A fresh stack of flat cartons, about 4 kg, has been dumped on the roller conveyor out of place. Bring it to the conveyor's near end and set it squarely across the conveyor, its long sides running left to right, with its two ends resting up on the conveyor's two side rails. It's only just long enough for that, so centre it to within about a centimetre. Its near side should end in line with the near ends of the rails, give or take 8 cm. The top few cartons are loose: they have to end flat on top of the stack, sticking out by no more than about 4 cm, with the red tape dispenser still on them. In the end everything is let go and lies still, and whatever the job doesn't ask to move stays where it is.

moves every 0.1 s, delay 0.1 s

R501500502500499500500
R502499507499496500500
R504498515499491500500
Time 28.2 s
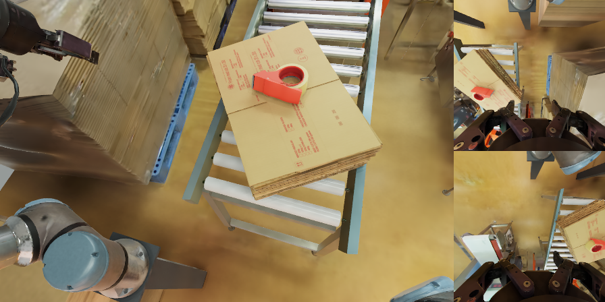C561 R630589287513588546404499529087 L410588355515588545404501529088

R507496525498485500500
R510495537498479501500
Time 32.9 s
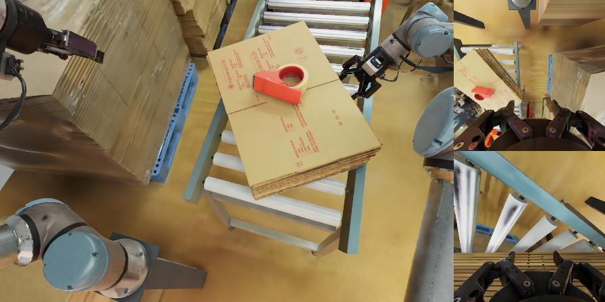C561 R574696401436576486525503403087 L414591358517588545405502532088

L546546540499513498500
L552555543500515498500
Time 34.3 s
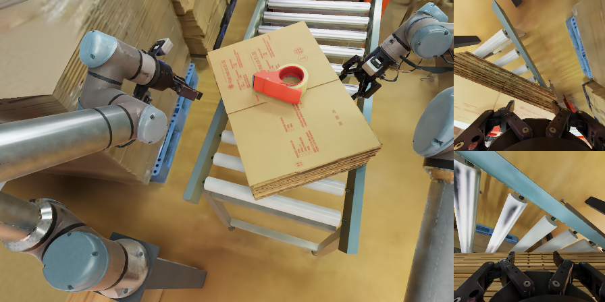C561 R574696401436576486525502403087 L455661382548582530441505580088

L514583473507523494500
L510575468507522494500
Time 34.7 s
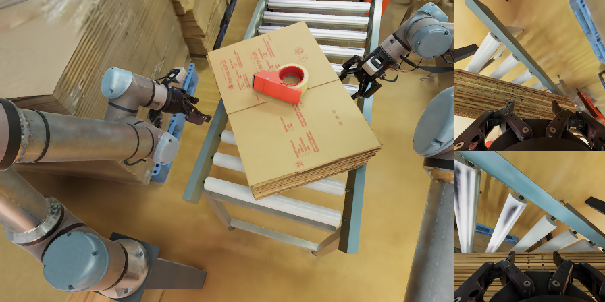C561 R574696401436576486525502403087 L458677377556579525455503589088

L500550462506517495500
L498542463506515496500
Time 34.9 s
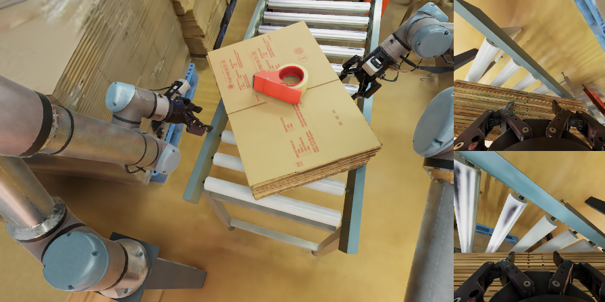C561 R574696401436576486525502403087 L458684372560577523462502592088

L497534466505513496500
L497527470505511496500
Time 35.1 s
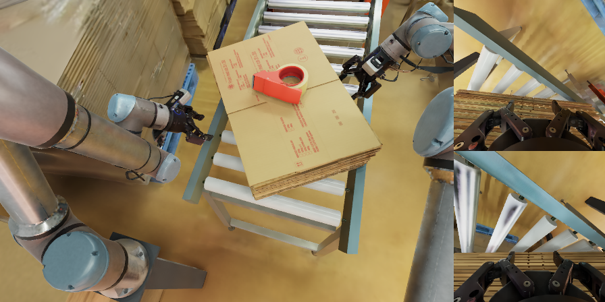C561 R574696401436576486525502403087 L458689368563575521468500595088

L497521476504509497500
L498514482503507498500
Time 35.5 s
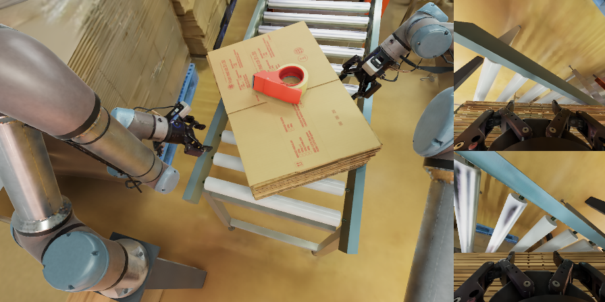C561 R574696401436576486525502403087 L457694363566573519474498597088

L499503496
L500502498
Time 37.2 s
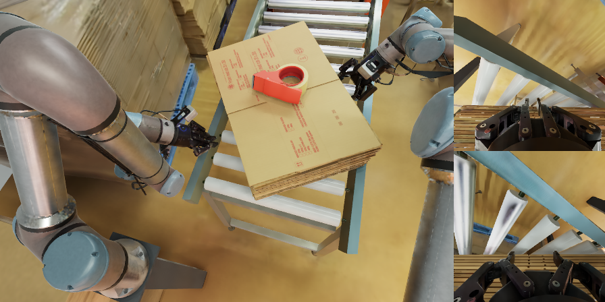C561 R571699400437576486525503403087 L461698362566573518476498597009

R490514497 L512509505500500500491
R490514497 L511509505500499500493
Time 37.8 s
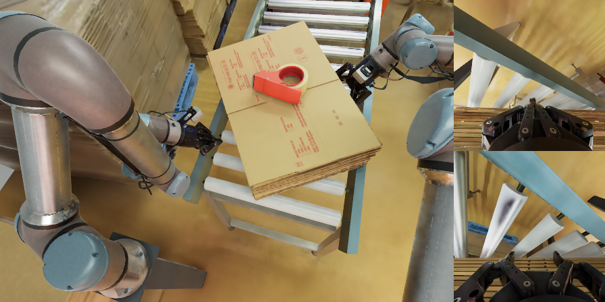C561 R568703400437576486525503403087 L466702364566573519475498597000

R490514496 L512509504
R491513496 L511509504
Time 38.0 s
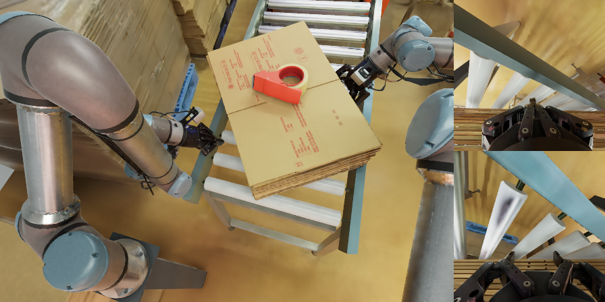C561 R567704399437576486525503403087 L467703364566573519475498597000

R490513496 L512509505
R491512497 L512509505
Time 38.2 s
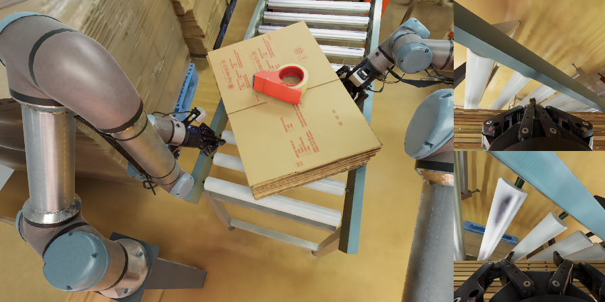C561 R566706399437576486525503403087 L468704364566573519475498597000

R491512497 L511509505
R491512497 L511510504
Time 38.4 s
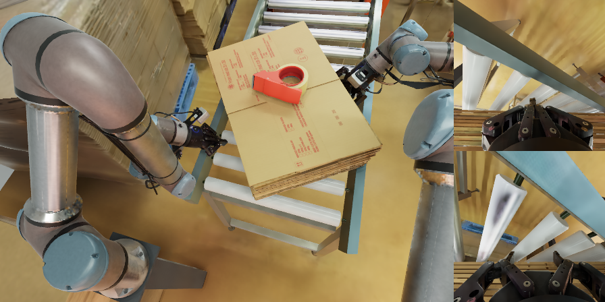C561 R565707399437576486525503403087 L470706365566573519475498597000

R491512497 L510510504
R493510497 L509508503
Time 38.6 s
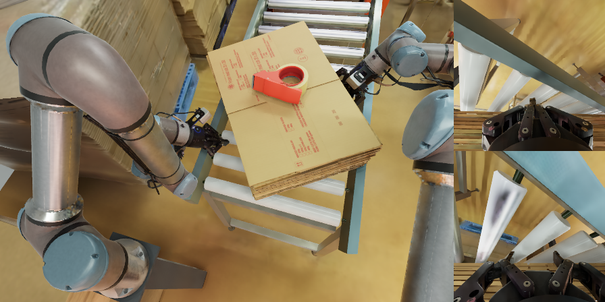C561 R564708399437576486525503403087 L471707365566573519475498597000

R493510497 L508508503
R493510497 L508508503
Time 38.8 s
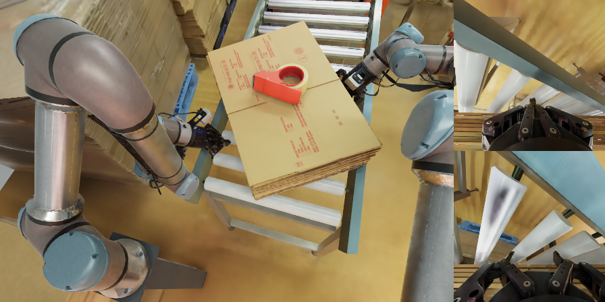C561 R563708399437576486525503403087 L472707365566573519475498597000

R493510497 L507507503
R492509497 L507507503
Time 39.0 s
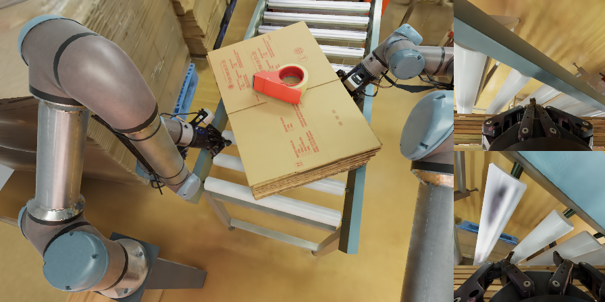C561 R563709399437576486525503403087 L473708366566573519475498597000

R492509497 L507507503
R492508497 L506507503
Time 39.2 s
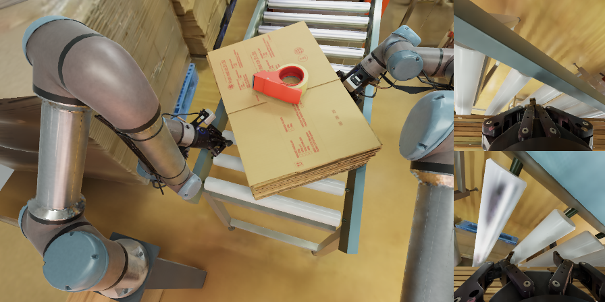C561 R562710398437576486525503403087 L474709366566573519475498597000

R494507497 L505505503
R495506497 L504504503
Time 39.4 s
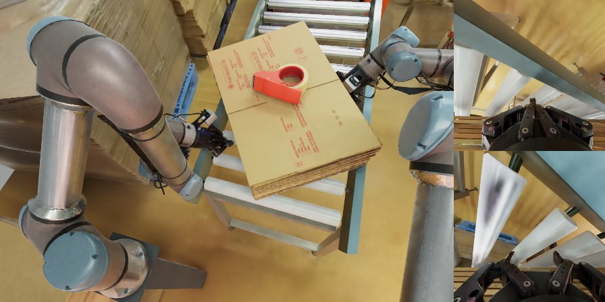C561 R561710398437576486525503403087 L474710366566573519475498597000

R496506497 L504504503
R496505497 L504504503
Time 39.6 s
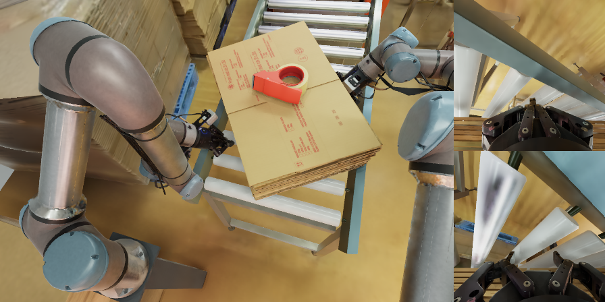C561 R561711398437576486525503403087 L475711366566573519475498597000

R496505498 L504504502
R496505498 L504503502
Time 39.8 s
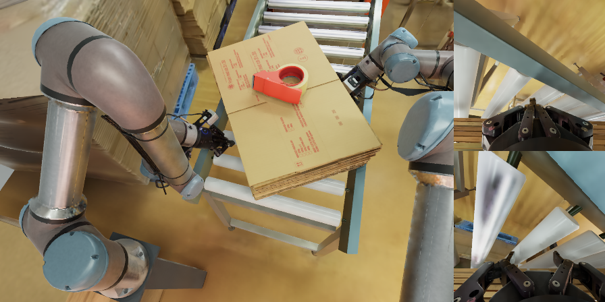C561 R561711398437576486525503403087 L475711366566573519475498597000

R496505498 L504503502
R497504498 L504502502
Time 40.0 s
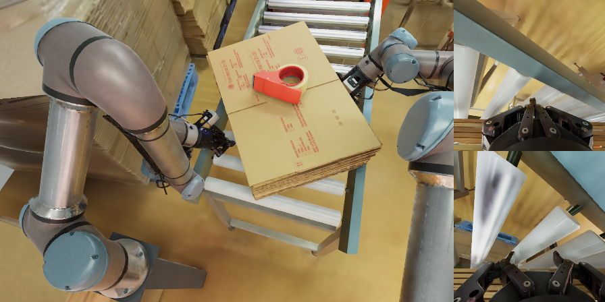C561 R560711398437576486525503403087 L476712367566573519475498597000

R497504498 L504502502
R498504498 L503502502
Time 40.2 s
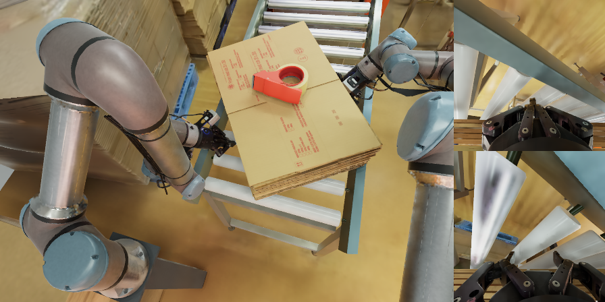C561 R560711398437576486525503403087 L476712367566573519475498597000

R498504498 L503502502
R498503498 L503503502
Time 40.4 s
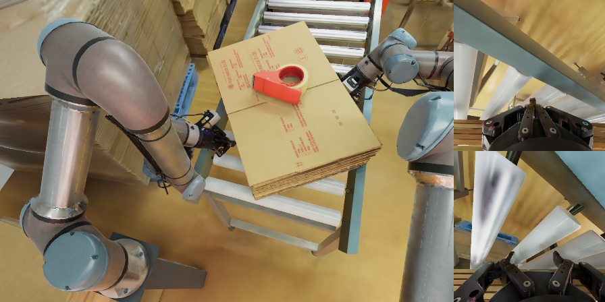C561 R560712398437576486525503403087 L476712367566573519475498597000

R499502498 L503502502
L503502502
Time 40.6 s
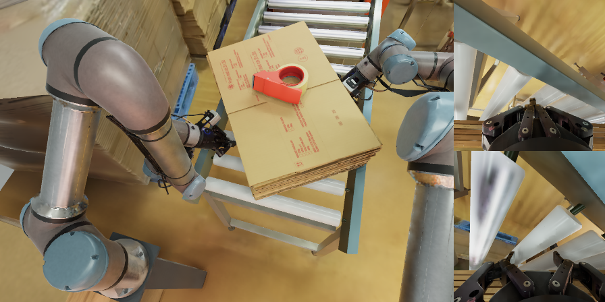C561 R560712398436576486525503403087 L477713367566573519475498597000

L503502502
L503502502
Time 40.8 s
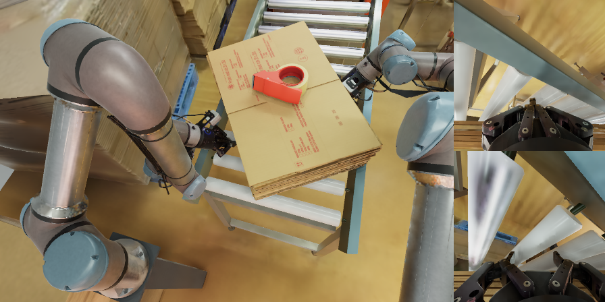C561 R560712397436576486525502403087 L477713367566573519475498597000

L503502502
L503501502
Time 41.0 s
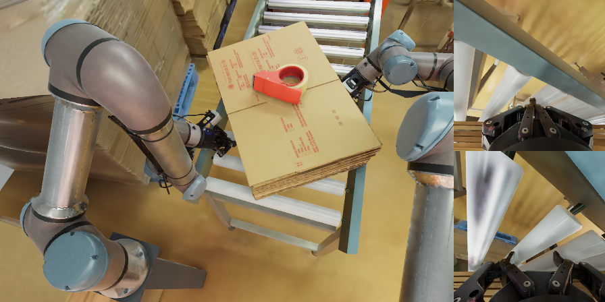C561 R560712397436576486525502403087 L477713367566573519475498597000

L502501502
L501500502
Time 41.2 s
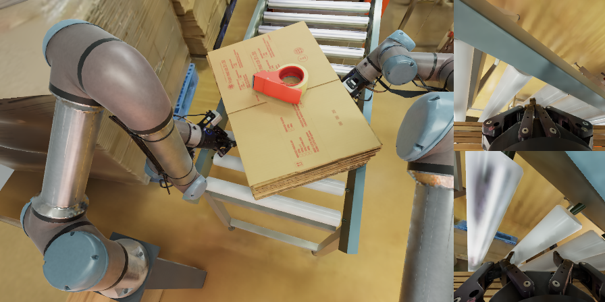C561 R560712397436576486525502403087 L478713367566573519475498597000

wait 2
L501499501
R500498501 L501499501
R499497501 L502497501
R499495501 L503495501
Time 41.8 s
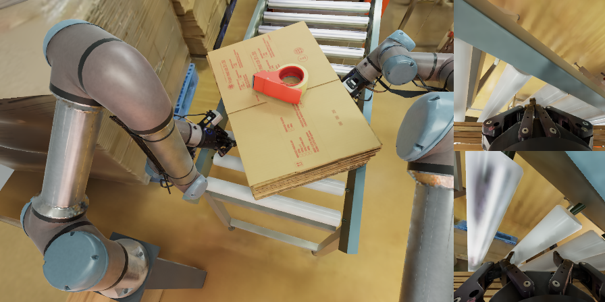C561 R560712397436576486525502403087 L478713367566573519475498597000

R498493502 L503492501501501499500
R497491502 L504491502
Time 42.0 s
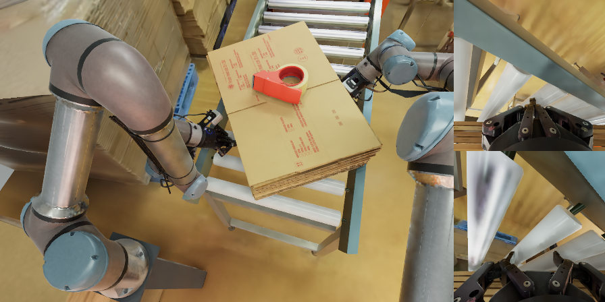C561 R560712397436576486525502403087 L478713368566573519475498597000

R496489502 L504489502
R496487502 L504487501
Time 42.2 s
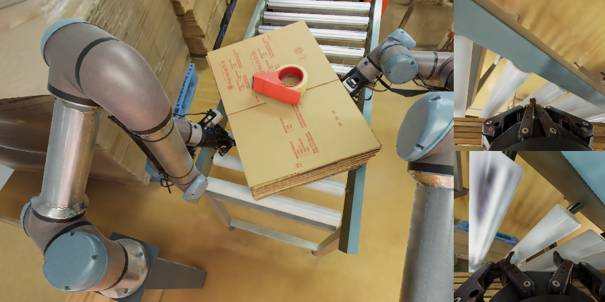C561 R560711398437576486525502403087 L479712368566573519475497597000

R496484501 L503483501
R496480501 L503479501
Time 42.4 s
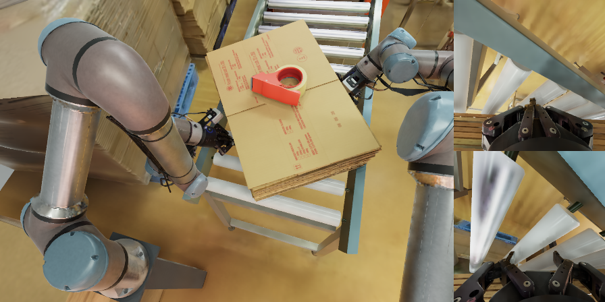C561 R560710397437576486525502403087 L479711368566573518475498597000

R496481502 L503481501
R496486501 L503485501
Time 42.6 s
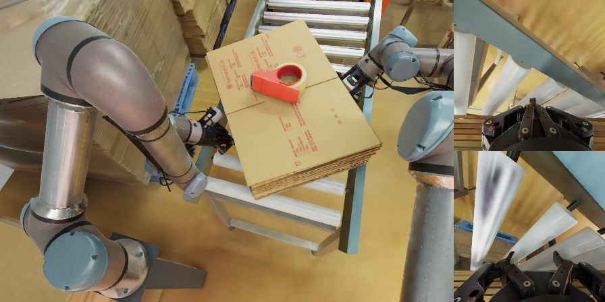C561 R560708398437576486524502403087 L479709368566573518475498597000

R496490501 L503488501
R496493501 L503491501
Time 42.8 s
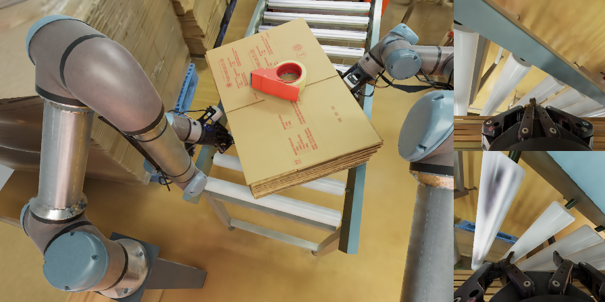C561 R560707398437576486524502403087 L479708368566573518475498597000

R496494501 L503493501
R496495501 L503494501
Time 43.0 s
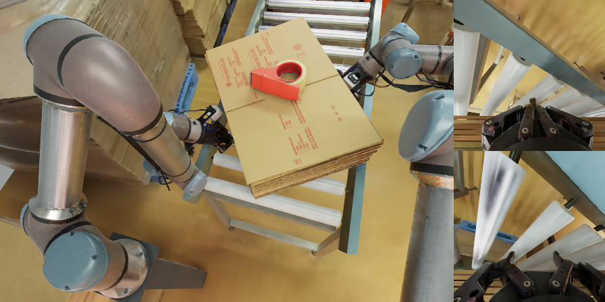C561 R560707398437576486524502403087 L479708368566573518475498597000

R496496501 L502494500
R496496501 L502494500
R496496501 L502494500
R496493501501499501500 L504489498502500498500
R497491500501498501500 L505484495502499498500
R497489500 L506481493502498498500
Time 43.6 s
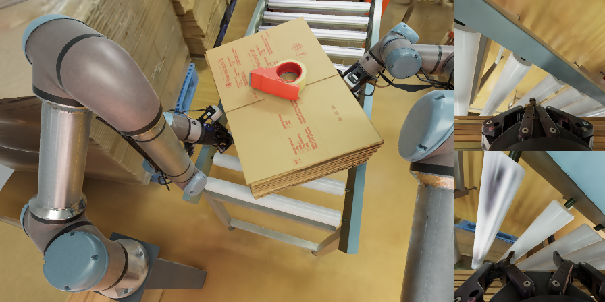C561 R560706397437576485525502403087 L479707367566573519475498597000

R498488499501496500500 L508481489502497498500
R498489498501495500500 L510483486501496498500
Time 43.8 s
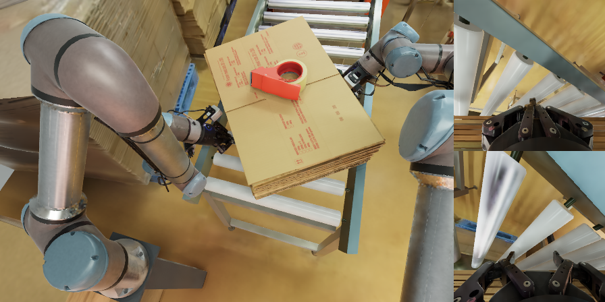C561 R560705397437576485526502403087 L479706366565573520474497597000

R499490498500494500500 L512485483501495498500
R498490497500494500500 L512487481501494498500
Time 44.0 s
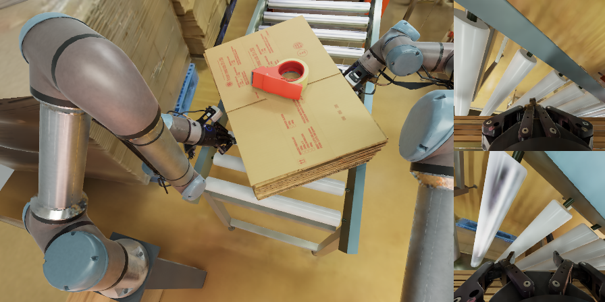C561 R560705397437576484528502404087 L480704364565573521472498596000

R498492498500494500500 L511489483501495498500
R497494497500494500500 L511490482501495498500
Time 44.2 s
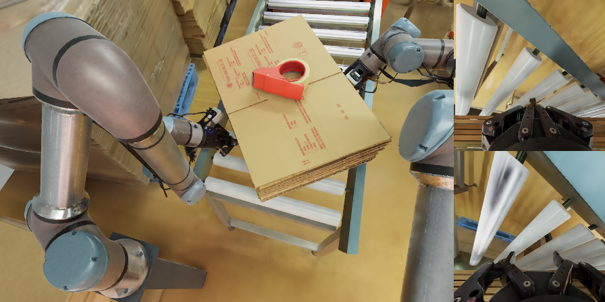C561 R560703397438576482530503405087 L481704362565573522470498595000

R497497496500494500500 L511491481501495498500
R496497496500494500500 L511492480501494498500
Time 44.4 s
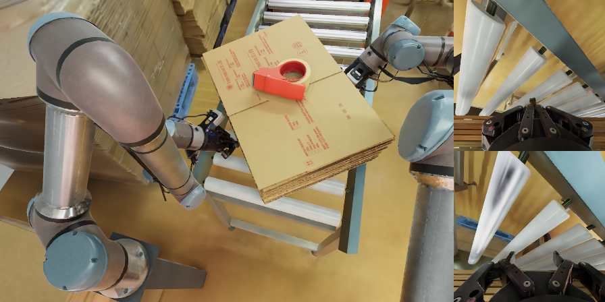C561 R560703396438576481532502405087 L482703360564573524468498595000

R496498496500493500500 L511493479501494498500
R495498495500493501500 L511493478501493498500
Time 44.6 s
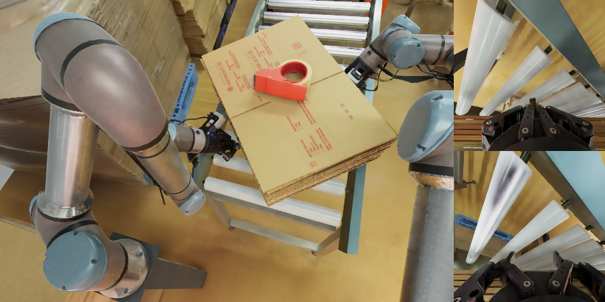C561 R561702396439576479535502406087 L483703357564572526465498594000

R495498495500493501500 L511494478501493498500
R495498496500494501500 L510494481501494498500
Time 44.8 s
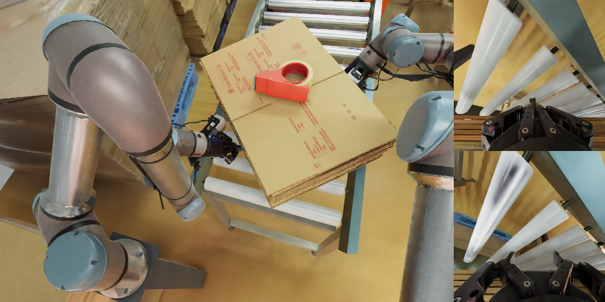C561 R560702395440576477538503408087 L484702354563572528462498592000

R495499495500494500500 L510495481501494498500
R494499495500494500500 L510495481500494498500
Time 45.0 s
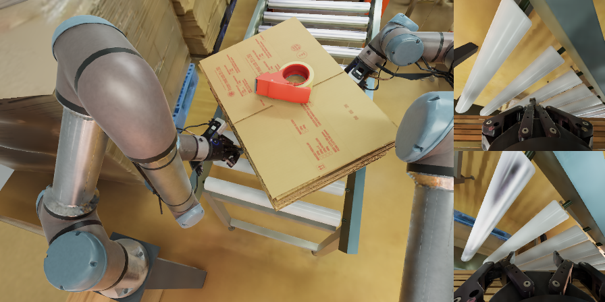C561 R560702395440576476540503408087 L485702352562572530459498591000

R494500495499493500500 L511496479500494498500
R493500495499493500500 L511496478500494498500
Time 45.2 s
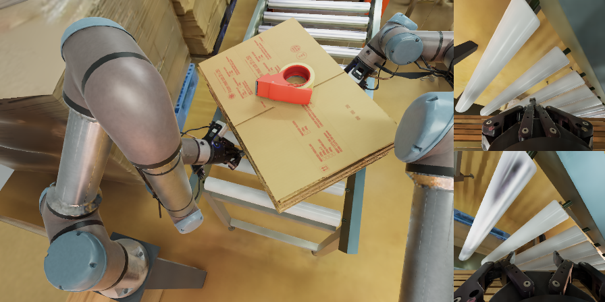C561 R560702394441577475542503409087 L486702350562572531457498590000

R493500495499493500500 L511496478501493498500
R493500494499493500500 L511496478501493499500
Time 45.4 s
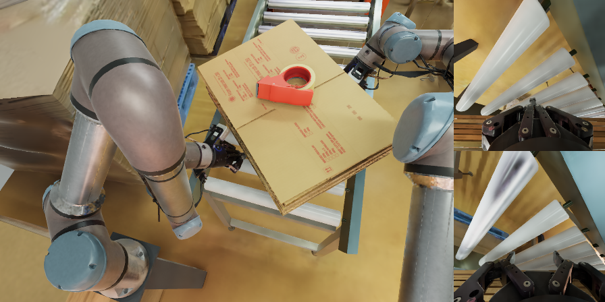C561 R560702394442577472545502411087 L487702347561572533454498589000

R493500495500494500500 L509496481501494499500
R492500494500493500500 L509496481501494499500
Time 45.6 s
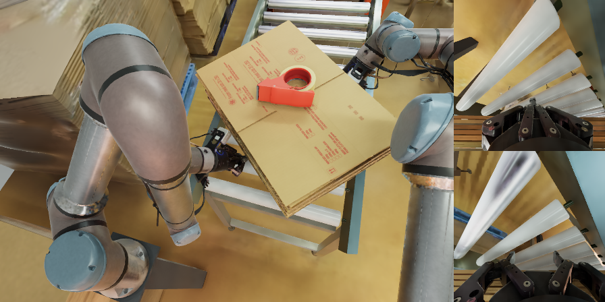C561 R560702393443577471547502412087 L488702345560572534452498588000

R492500494500493501500 L509496481500494498500
R491500494500493501500 L509497480500494498500
